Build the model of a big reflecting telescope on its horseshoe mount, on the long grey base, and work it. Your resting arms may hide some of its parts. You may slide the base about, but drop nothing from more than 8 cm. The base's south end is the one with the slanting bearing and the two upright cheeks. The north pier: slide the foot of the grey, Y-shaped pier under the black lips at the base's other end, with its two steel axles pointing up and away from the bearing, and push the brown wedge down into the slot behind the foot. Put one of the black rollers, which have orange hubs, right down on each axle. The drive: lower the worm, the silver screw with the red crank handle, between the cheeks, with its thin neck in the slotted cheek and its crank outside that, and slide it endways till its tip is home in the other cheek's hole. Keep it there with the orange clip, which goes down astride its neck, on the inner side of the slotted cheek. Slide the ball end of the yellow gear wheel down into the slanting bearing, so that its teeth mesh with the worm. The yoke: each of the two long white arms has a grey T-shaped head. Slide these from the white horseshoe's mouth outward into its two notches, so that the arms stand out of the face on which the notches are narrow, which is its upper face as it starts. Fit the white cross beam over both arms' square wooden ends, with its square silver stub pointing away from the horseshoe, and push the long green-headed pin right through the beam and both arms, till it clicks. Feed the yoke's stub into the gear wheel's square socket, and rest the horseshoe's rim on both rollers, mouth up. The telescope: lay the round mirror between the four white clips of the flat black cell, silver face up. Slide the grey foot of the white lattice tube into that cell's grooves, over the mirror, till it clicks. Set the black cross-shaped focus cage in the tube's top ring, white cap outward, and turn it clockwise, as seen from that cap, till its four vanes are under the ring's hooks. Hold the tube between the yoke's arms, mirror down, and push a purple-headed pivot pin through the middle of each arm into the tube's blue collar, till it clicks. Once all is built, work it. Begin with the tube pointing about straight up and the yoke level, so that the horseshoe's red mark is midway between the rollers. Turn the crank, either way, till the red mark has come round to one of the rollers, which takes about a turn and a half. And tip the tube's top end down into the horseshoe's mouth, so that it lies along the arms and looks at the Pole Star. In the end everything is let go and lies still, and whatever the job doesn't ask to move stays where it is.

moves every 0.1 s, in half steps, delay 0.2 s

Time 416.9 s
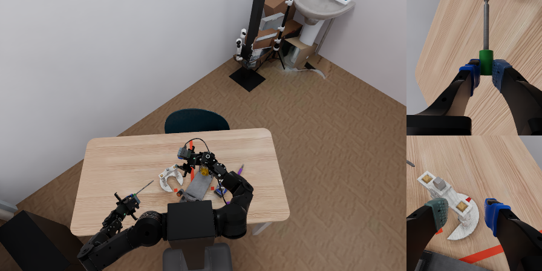C560 R466788374421558519525503597041e542762327 L412803336517557581547567443015e405734261

R504496504 L512494517
L512494517
L509494515
L505492511
Re503492506 L501494506
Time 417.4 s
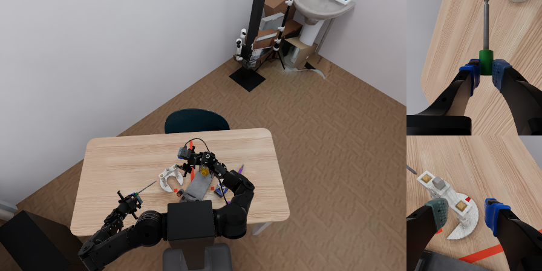C560 R466788375421558519525502597041e543760328 L414803338518556581544569442015e404735262

Re503492506 L502496504
L502496504
L502496504
L502496504
L501494506
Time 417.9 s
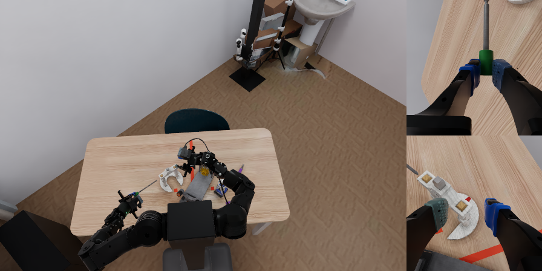C560 R466788375421558519525502597041e544759328 L414803338518556581544569442015e404735263

L501494506
L502496504
L504496504
L501494506
L501494506
L502496504
L503494506
L505492509
L505490511
L505490511
L507490511
L509492511
L509492513
